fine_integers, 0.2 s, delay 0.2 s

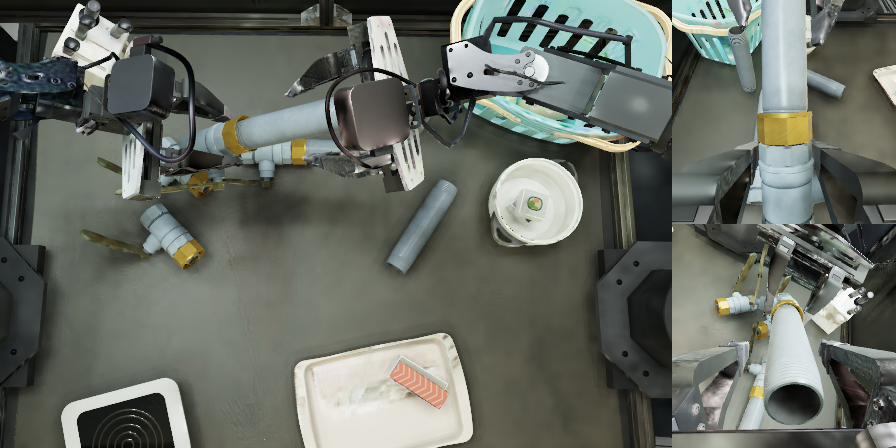R 191 18 232, -1 85 -53, 89 25 39, 58. L 192 101 178, -1 -84 -55, -100 0 1, 36. Camera 15 -5 734, 15 -2 -99, 1 -100 2
19085,1813,23172,-12272,-20278,-11228,5810,19217,10051,17833,16207,-16217,8670,3627

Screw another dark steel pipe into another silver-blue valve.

19043,1827,23376,-12228,-20262,-11251,5926,19190,10054,17819,16208,-16205,8657,0
